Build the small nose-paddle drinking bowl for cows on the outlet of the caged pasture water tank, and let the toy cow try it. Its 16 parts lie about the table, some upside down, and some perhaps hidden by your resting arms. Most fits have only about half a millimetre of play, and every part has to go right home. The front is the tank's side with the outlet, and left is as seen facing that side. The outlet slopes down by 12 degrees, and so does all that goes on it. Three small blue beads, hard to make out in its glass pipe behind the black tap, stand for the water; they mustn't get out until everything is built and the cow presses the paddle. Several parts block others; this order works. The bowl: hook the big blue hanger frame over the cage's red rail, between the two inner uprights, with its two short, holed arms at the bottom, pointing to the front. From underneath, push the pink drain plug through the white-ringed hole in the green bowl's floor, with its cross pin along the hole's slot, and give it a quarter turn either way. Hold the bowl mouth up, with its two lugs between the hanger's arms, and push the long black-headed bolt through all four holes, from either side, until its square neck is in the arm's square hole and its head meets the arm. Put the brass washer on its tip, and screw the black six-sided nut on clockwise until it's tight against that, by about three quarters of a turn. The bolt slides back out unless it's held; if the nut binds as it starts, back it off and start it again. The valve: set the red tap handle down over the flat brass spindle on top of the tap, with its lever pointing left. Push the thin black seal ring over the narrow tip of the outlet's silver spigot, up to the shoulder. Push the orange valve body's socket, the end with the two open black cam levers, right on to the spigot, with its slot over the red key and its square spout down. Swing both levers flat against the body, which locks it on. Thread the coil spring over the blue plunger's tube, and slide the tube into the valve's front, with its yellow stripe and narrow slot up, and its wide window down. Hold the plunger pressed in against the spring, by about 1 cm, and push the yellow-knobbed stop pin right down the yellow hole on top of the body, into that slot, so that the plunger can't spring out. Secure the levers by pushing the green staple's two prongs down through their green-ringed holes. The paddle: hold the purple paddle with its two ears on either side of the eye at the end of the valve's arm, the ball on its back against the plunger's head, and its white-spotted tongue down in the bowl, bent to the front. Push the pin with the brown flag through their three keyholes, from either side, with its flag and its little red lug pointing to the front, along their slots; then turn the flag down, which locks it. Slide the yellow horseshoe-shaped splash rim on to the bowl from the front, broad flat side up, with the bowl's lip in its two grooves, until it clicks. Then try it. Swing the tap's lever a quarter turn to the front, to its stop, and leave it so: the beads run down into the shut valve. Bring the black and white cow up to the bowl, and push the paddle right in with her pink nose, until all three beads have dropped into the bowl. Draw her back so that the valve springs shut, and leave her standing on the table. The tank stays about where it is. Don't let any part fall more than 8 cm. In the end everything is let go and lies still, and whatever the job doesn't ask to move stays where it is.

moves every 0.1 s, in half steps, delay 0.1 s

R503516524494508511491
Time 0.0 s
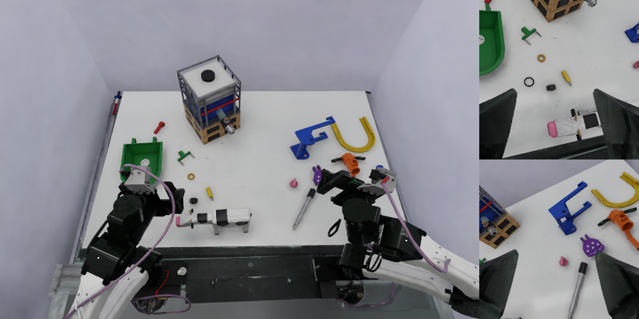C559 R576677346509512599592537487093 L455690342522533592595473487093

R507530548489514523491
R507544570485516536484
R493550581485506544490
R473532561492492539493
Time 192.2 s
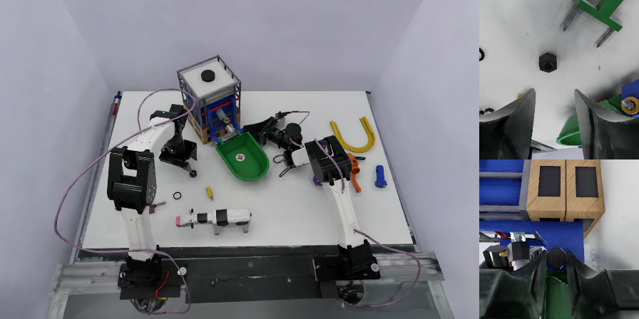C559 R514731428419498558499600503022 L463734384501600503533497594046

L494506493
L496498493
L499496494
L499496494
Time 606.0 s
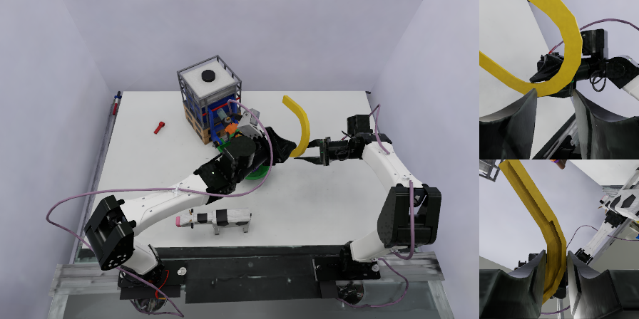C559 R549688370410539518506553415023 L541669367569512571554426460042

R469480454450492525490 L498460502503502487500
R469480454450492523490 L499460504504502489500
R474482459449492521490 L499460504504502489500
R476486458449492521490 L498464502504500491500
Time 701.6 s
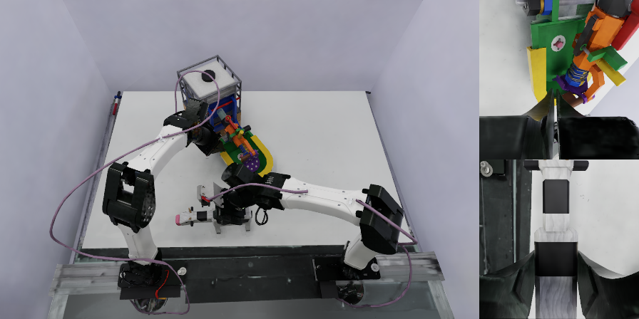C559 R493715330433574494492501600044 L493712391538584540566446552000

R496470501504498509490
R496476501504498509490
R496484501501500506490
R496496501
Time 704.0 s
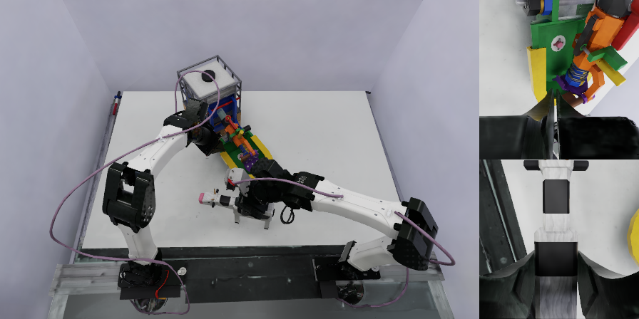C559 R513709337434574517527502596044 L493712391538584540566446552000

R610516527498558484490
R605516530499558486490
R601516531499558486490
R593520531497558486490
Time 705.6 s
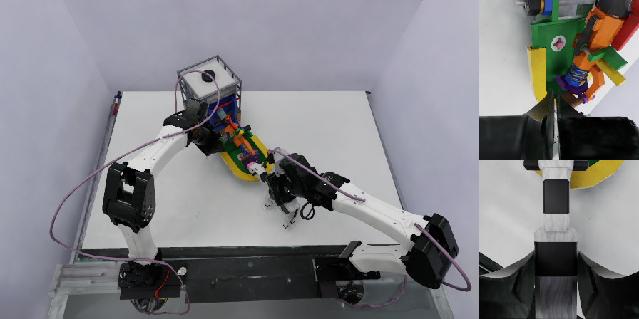C559 R537716352460577549581505559044 L493712391538584540566446552000

R515528519504510491490
R516524515504508491490
R517520511504508491490
R518516508502508491490
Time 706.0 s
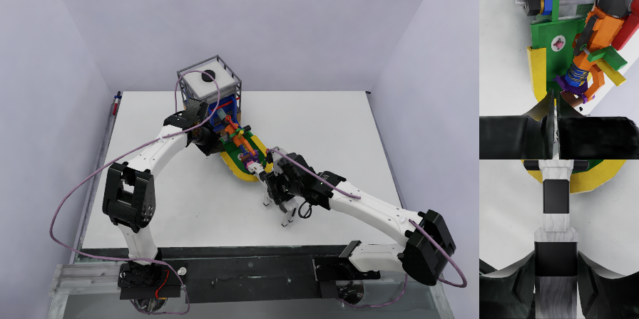C559 R536717353460577549581505558044 L493712391538584540566446552000

R520516508502508491490
R522516507502508491490
R522516505502508489490
R519514504502506491490
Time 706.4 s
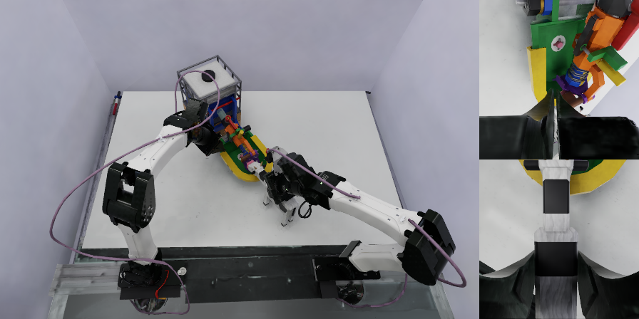C559 R537718354461577550582504557044 L493712391538584540566446552000

R513510503502506491490
R509506502501504496490
R504502501
hold
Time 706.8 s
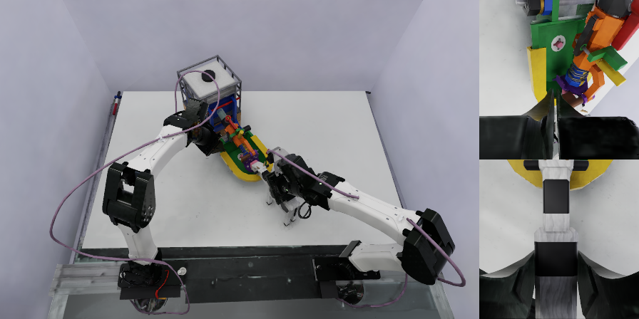C559 R538719355465578552583501555044 L493712391538584540566446552000

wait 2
R497500505
R496500511
R494498520
R492494526
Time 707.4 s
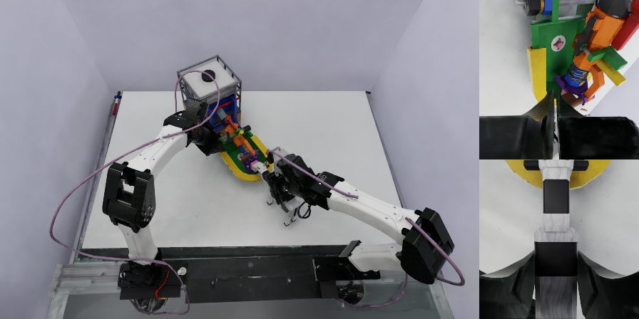C559 R539720355466579552584501555044 L493712391538584540566446552000

R488490527
R483488526502498502490
R483488524
R481486525
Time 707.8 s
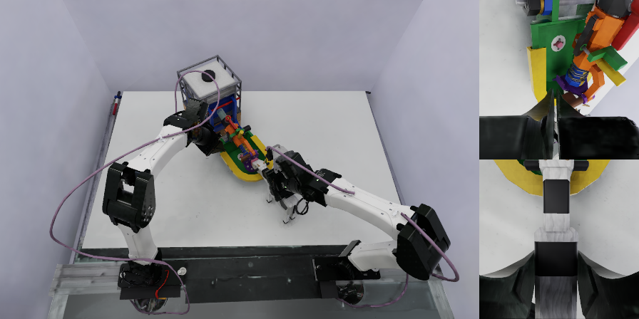C559 R538720358466579552584501553044 L493712391538584540566446552000

R481486525505498503490
R481484527505498503490
R481484527505498505490
R480482529505498505490
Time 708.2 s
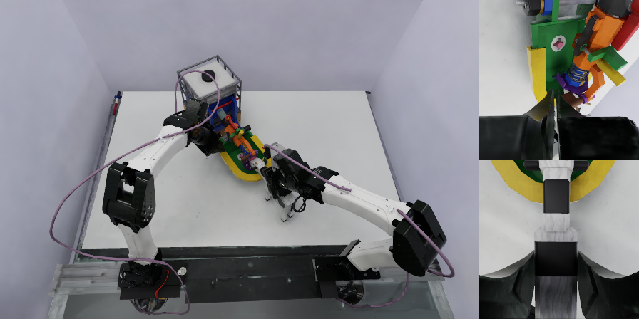C559 R536720359466579552585501553044 L493712391538584540566446552000

R480482531505498505490
R479480533507498505490
R480480531507496505490
R482480529508496507490
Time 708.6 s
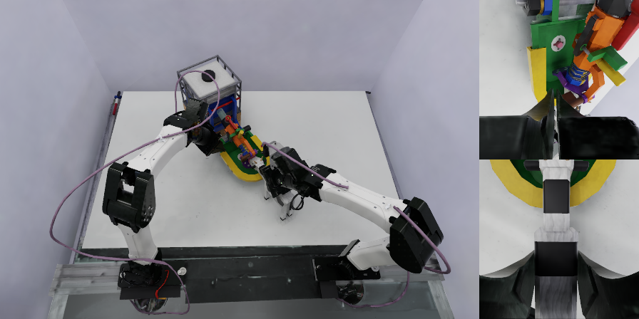C559 R536720360467579552585500553044 L493712391538584540566446552000

R483480526508496507490
R483480526508498507490
R483480524508498507490
R483480524508498507490
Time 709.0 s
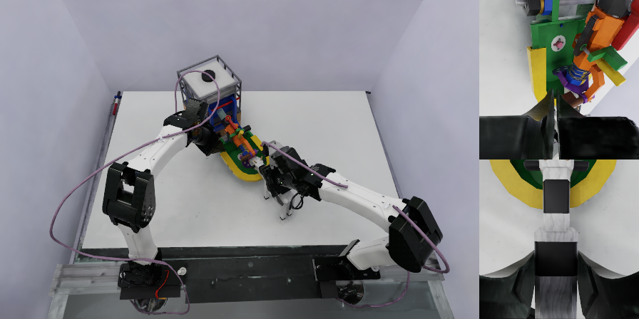C559 R536720361467579552584500553044 L493712391538584540566446552000

R482480522508498507490
R484480520508498507490
R486480520508498507490
R485480518508498507490
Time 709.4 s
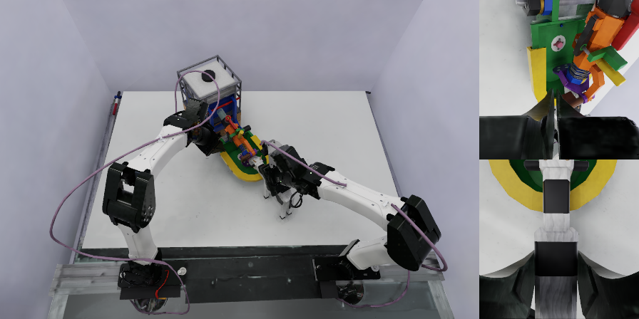C559 R535720362467579551584500554044 L493712391538584540566446552000

R487482515508500507490
R487482513508500507490
R487482513508500507490
R489482513508500507490
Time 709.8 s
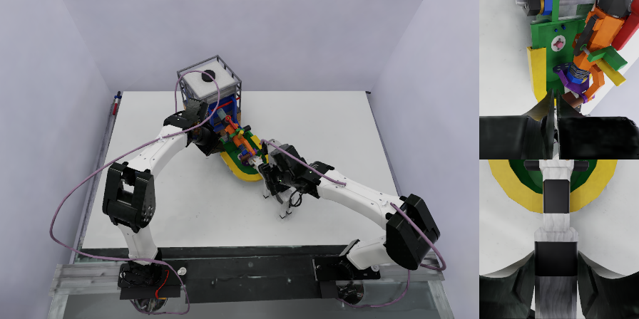C559 R535720362467579551584500554044 L493712391538584540566446552000

R489482513508500507490
R490482510508500507490
R490484510508500507490
R490484510508500507490
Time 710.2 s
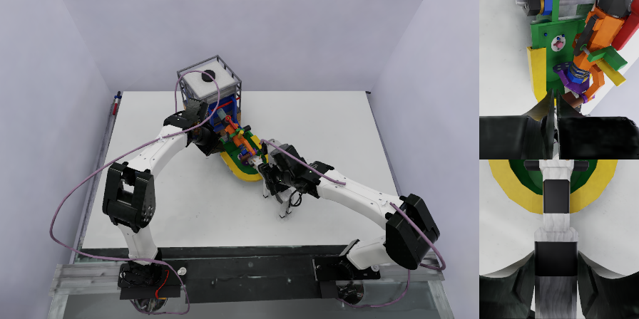C559 R535720362466579551584500554044 L493712391538584540566446552000

R490484510506500507490
R490484510505500505490
R490484510505500505490
R492484508505500505490
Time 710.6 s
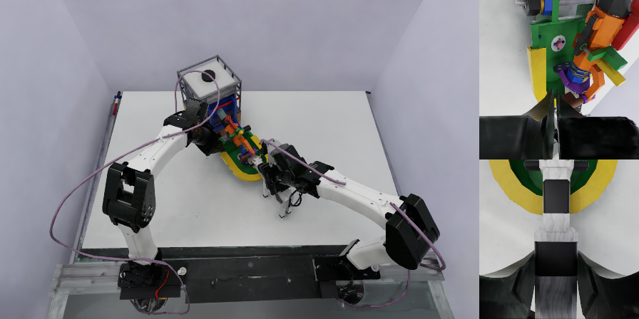C559 R535720362466579551584501554044 L493712391538584540566446552000

R492488508505500505490
R492488508505500505490
R493488508505500505490
R493488508505500505490
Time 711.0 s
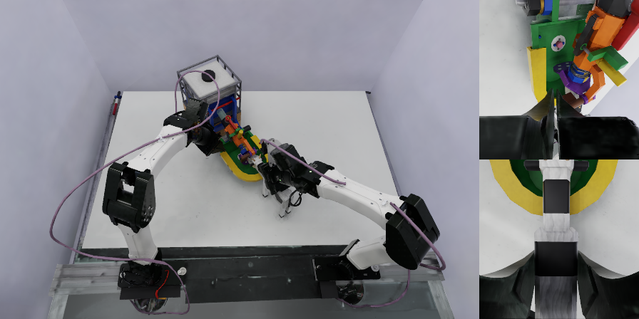C559 R535719362466579551584501555044 L493712391538584540566446552000

R493488508505500505490
R493488508505500505490
R493488508505500505490
R493488508505500505490
R493488508505500505490
R493488508505500505490
R498496498502500502490
R502502491500500500490
R508504482
R512504473
R519508465500500500490
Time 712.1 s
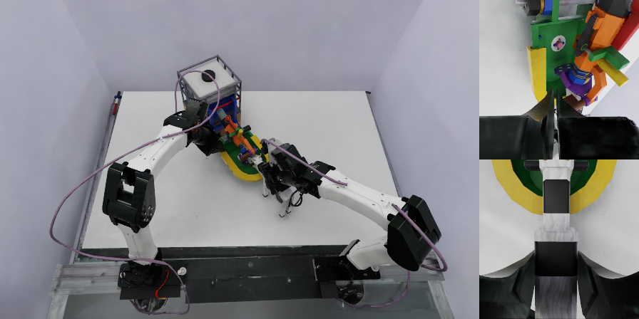C559 R535718362465578552584501555044 L493712391538584540566446552000

R523516458
R528528451500500498490
R530536448500500498490
R525544456
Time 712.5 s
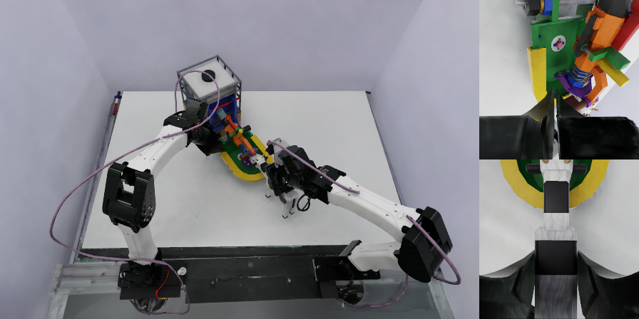C559 R537713359461573557584502555044 L493712391538584540566446552000

R527552457497502495490
R527560457494502493490
R531562454494502493490
R530560452494502491490
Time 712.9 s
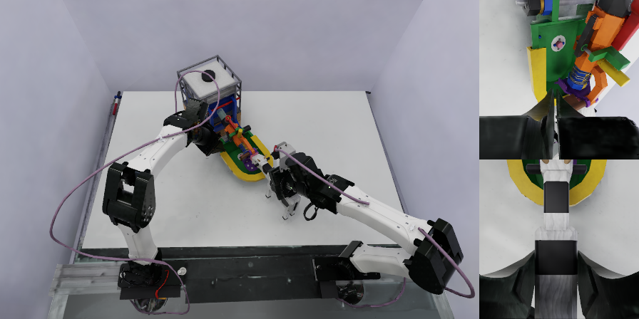C559 R538712356457567561583503555044 L493712391538584540566446552000

R531566456492502490490
R530574459491502488490
R530588461486502483490
R532600460479502478490
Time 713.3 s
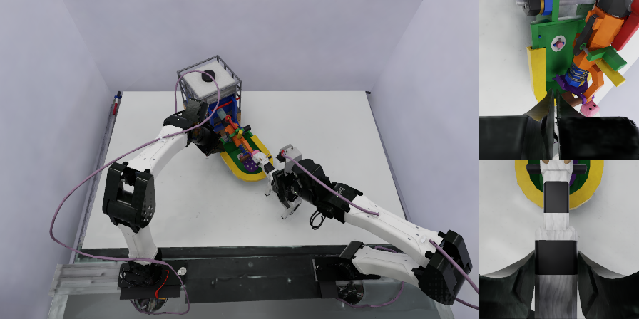C559 R538708356453557567583504555044 L493712391538584540566446552000

R537612453472500474490
R540618450469500470490
R542618450466500469490
R542616450466500469490
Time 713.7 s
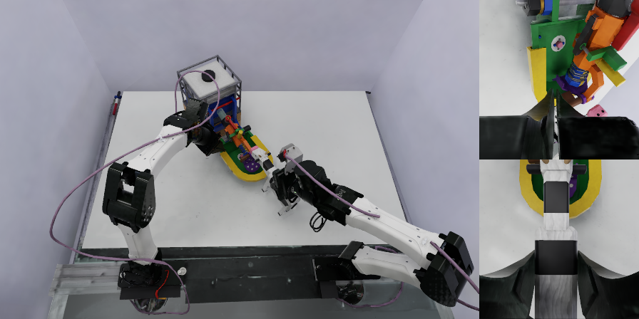C559 R537707357452555568583505555044 L493712391538584540566446552000

R542614450466500469490
R542614448466500469490
R540610450468500468490
R537592455471500472490
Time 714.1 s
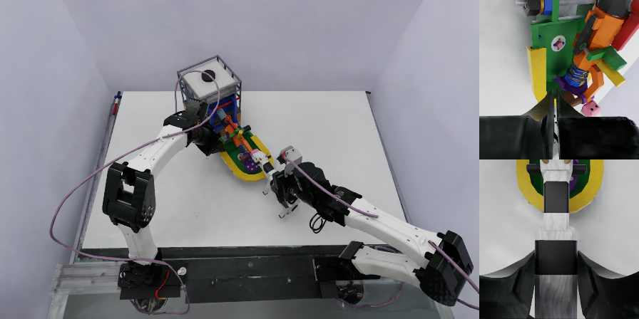C559 R538712355454558567584504555044 L493712391538584540566446552000

R536576461474500475490
R533564466477500479490
R528546471482500484490
R516514482492498492490
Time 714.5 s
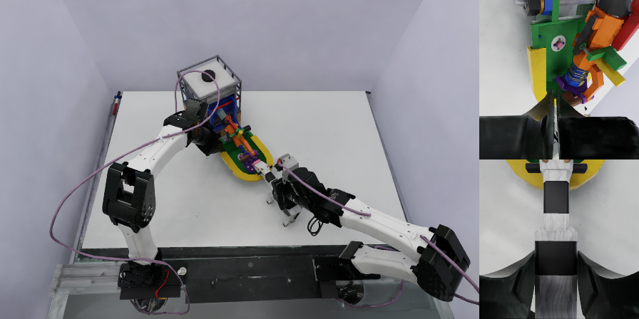C559 R540720353459566563584502554044 L493712391538584540566446552000

R516512482492498492490
R516512482492498492490
R513512485492498493490
R510510490495498495490
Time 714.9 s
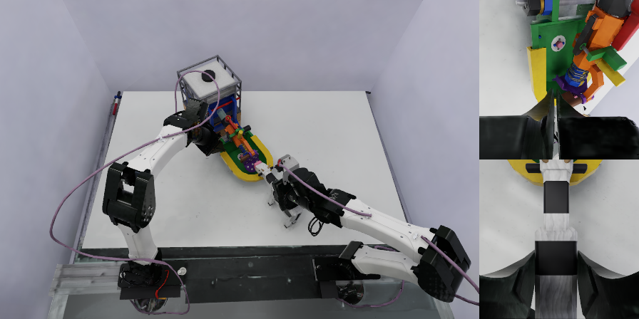C559 R541720352459567562584501554044 L493712391538584540566446552000

R508510492495500495490
R507510492495500495490
R507510492495498495490
R507510494495500495490
R505508495
R503508493
R503508495
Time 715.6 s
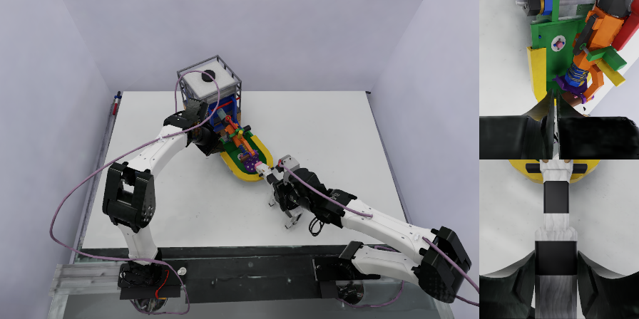C559 R542720351460568561584501554044 L493712391538584540566446552000

R503508497
R503506497
R502506498
R501506496
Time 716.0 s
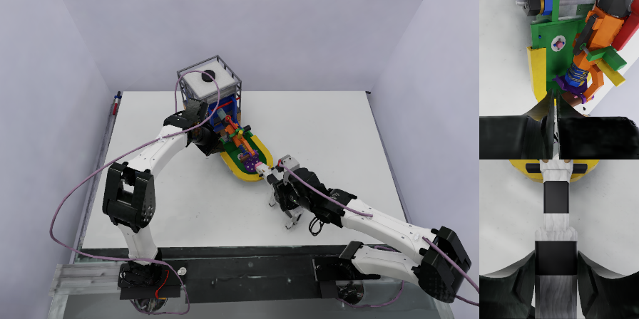C559 R542720351460568561584501554044 L493712391538584540566446552000

R502506498
R503506497
R503506497
R503506497
R502504498
R502500500500500500490
R500500500500500500526
R500500500500500500526
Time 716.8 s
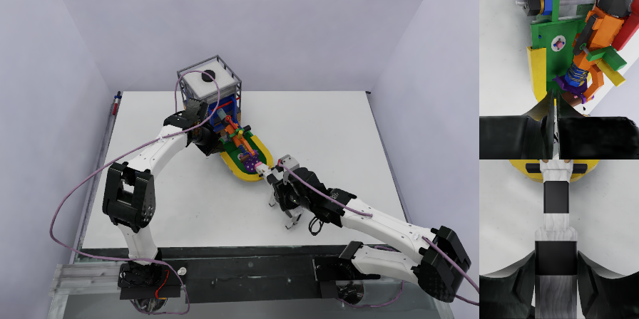C559 R542720351460569561584501554044 L493712391538584540566446552000

R500500500500500500525
R485478518510502510500
R476464530518502516500
R472460533520502518500
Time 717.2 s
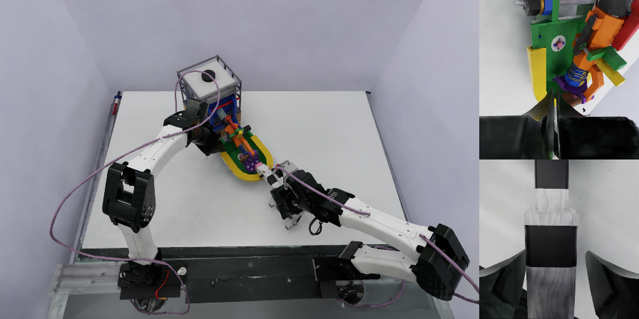C559 R545725347465577553584499555069 L493712391538584540566446552000

R472460531520502518500
R478452521518502516500 L497486495500500500514
R488446511516502515500 L492470490500500500509
R500438498512502510500 L488456484500500500514
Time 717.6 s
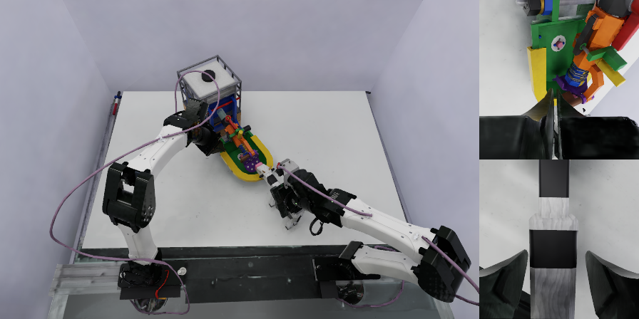C559 R544722348462573557583501555069 L493712391537584539566446552011

R506434490510504506500 L484440485
R509422484507504505500 L484426485506500499512
R510412481505504505500 L486418483508502498508
R514408479505504503500 L485416479506502499520
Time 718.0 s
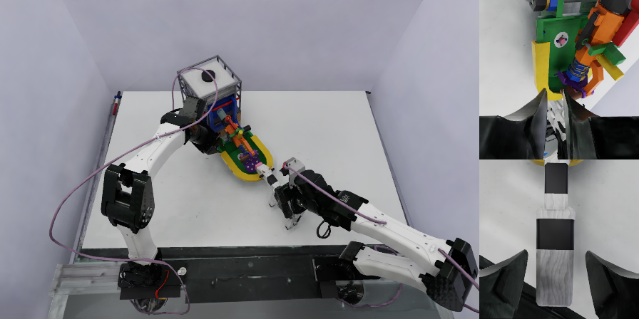C559 R546713345460570559583501555069 L491707389536585538566447554022

R517408476 L487418476506502499515
R513436483 L487422476504502499527
R508464492 L487430476504504499517
R506486501 L489436478502504500512
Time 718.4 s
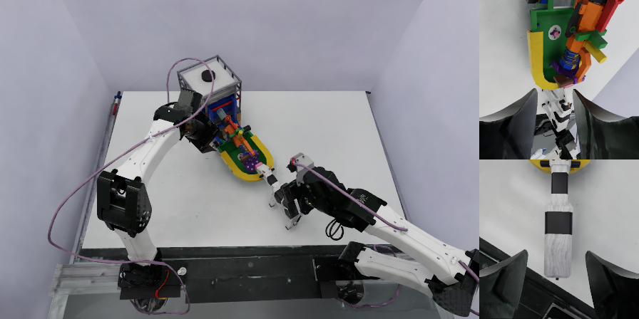C559 R547703341459569559583501556069 L489698388536584540566447553052

R501490504 L492450481
R495484507 L494456481502504498517
R492482510503504503500 L494460483503504497517
R492482510503502503500 L494458483503504497512
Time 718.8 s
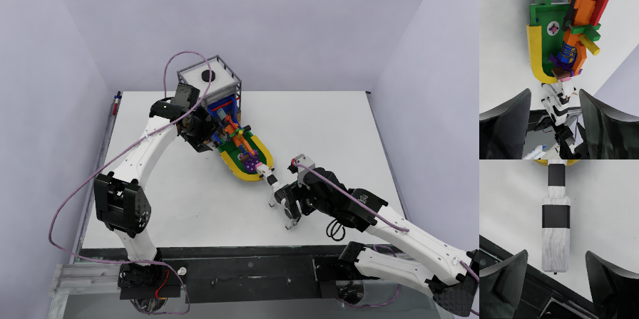C559 R548703341461571559584501555069 L488695387536585538566448554069

R492486508 L497452484505504497500
R495494505 L499448486507504496500
R498498502 L499450486507504496500
R498498502 L499456486505504497500
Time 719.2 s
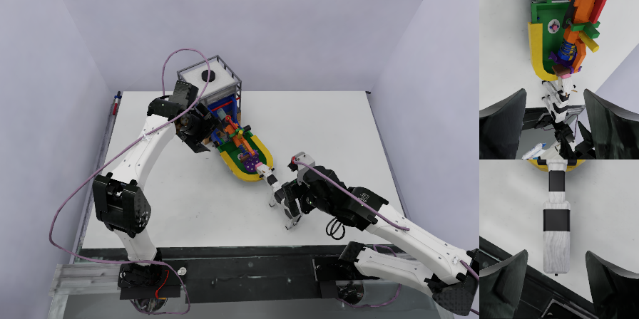C559 R548702342461570560584501554069 L487692386535585539566448554069

R498498502 L499460486505504497500
R497496503 L499466488505504497500
R497498503 L499470488505504497500
R497496503 L500472490505504497500
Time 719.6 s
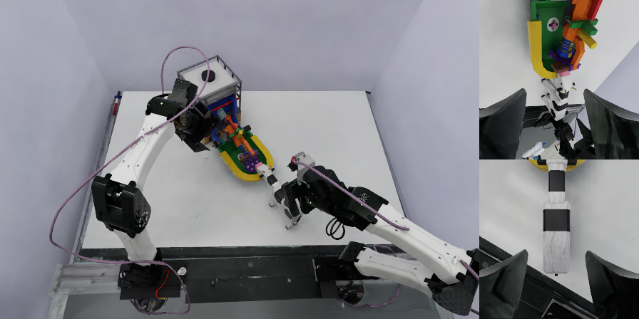C559 R548702342461570560584501554069 L487691386535585538567448554069

R498498502 L502470491505504495500
L503472493505502497500
L501478496505502497500
L502490498
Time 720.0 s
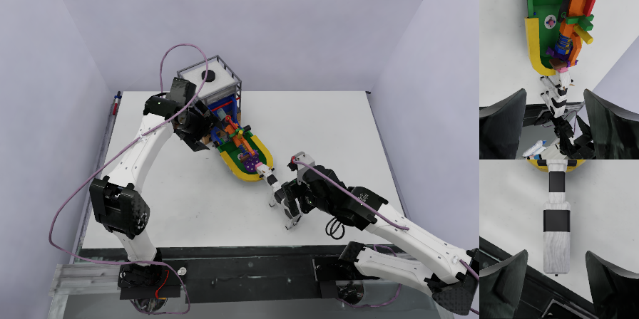C559 R548702342461570560584501554069 L487687385537584540566446552069

L502502498
L500508500
L500508502
L500508502
L500508502
L500508502
L500508502
L500508502
L500508502
L500508502
L500508502
L500508502
L500508502
L500506502
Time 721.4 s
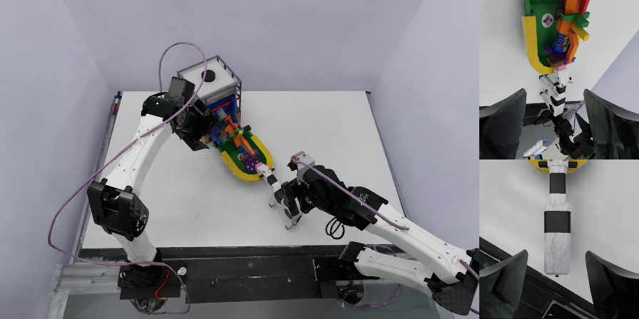C559 R547701342460570560584501554069 L487687384538583540566445551069

L500504502
hold
hold
hold
hold
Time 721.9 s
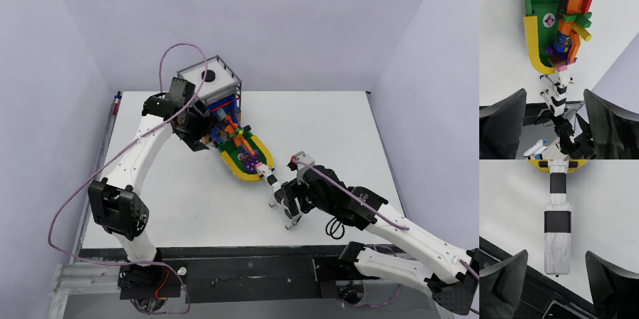C559 R547701342460570560584501554069 L487687384538584540566446552069

done
